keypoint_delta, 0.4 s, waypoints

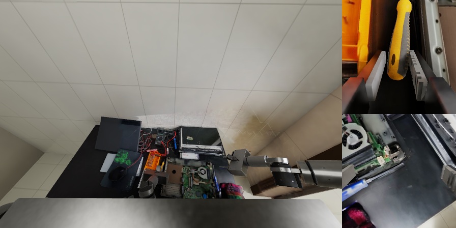R 347 718 289, -44 84 32, 59 0 81, 78. L -67 822 269, 13 82 56, 99 -5 -16, 22. Base. Camera 841, 1 70 72, 100 -1 0

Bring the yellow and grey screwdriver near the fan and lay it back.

R500500500497500496502500504 L499469504494499503503499501 B500500500
